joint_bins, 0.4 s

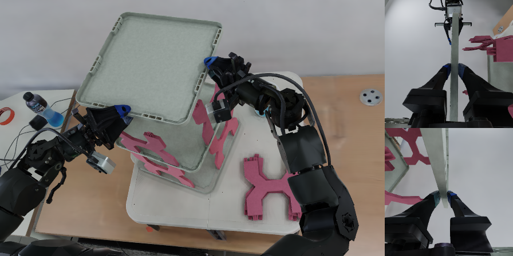R joints 52 33 -34 78 -41 18 35, 443 -37 427, 56 83 1, -1 -1 100, 13. L joints -20 -77 22 111 14 -1 -29, 326 115 431, 58 -81 -2, 1 3 -100, 14. Camera -3 -203 993, 44 27 -86, 14 -96 -23

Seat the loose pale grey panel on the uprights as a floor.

128 128 129 130 128 130 125 105 128 128 127 128 128 127 128 0
